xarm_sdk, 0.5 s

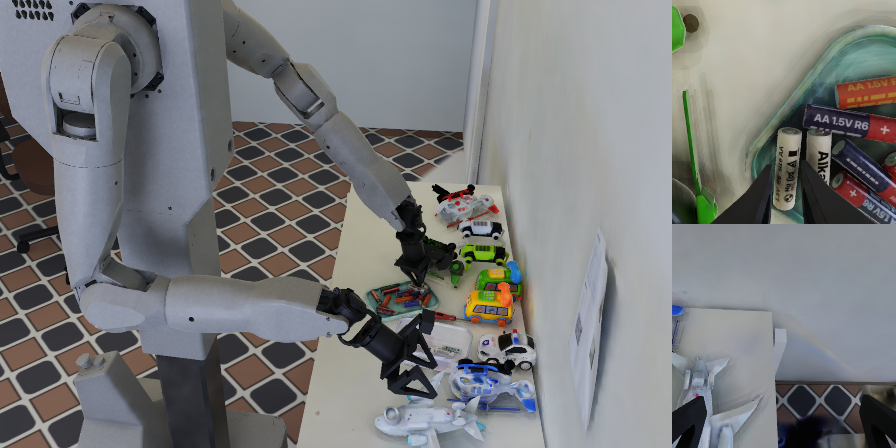R 599 -274 281, 80 -5 -59, 3 -99 13, 89. L 546 333 23, 21 1 -98, -39 -91 -10, 17. Base. Camera 592 -1277 1303, -14 81 -56, 99 17 0
right.set_servo_cartesian([598.5, -274.0, 280.9, 167.2, -52.4, 12.1])
right.set_gripper_position(845)
left.set_servo_cartesian([545.8, 333.0, 23.4, -174.4, -11.0, -24.4])
left.set_gripper_position(162)
base.move(0.0, 0.0, 0.0)

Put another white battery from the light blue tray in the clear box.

right.set_servo_cartesian([598.5, -274.0, 280.9, 167.3, -52.3, 12.0])
right.set_gripper_position(844)
left.set_servo_cartesian([543.6, 336.7, 15.6, -174.2, -10.2, -24.3])
left.set_gripper_position(155)
